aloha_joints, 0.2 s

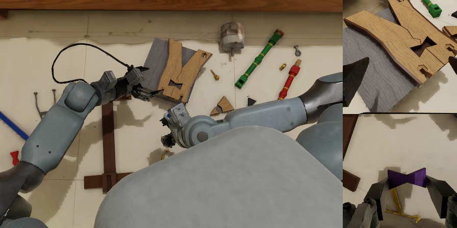R joints -39 46 -51 122 102 -15 68, 230 -41 179, 21 20 -96, 14 -97 -18, 47. L joints 25 -59 42 -71 -30 4 38, 440 -78 178, 7 -81 -58, -99 -12 4, 95. Camera 93 13 1203, 20 -9 -98, -41 -91 0
[0.440, -1.029, 0.739, -1.247, -0.515, 0.074, 0.657, 0.94, -0.680, 0.804, -0.889, 2.138, 1.782, -0.263, 1.184, 0.46]

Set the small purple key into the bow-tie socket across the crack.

[0.545, -0.997, 0.732, -1.269, -0.517, -0.049, 0.601, 1.00, -0.688, 0.755, -0.831, 2.190, 1.852, -0.205, 1.231, 0.01]
